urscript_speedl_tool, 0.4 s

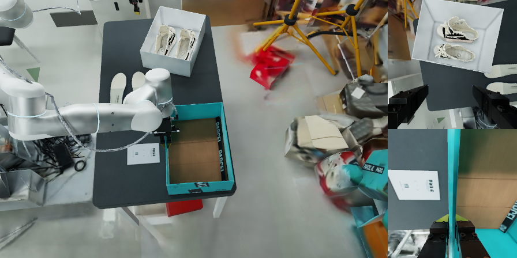R -124 1264 562, 3 91 -41, 100 0 8, 7. L -290 1097 1302, 0 100 5, -8 5 -100, 84. Camera 1392, 0 89 46, 100 0 0

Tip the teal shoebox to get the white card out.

speedl(in_tool([0.000, -0.001, 0.004, 0.01, 0.01, -0.02]), a=5) # right
rq_move(160) # right
speedl(in_tool([0.000, 0.000, 0.000, 0.00, 0.00, 0.00]), a=5) # left
rq_move(0) # left
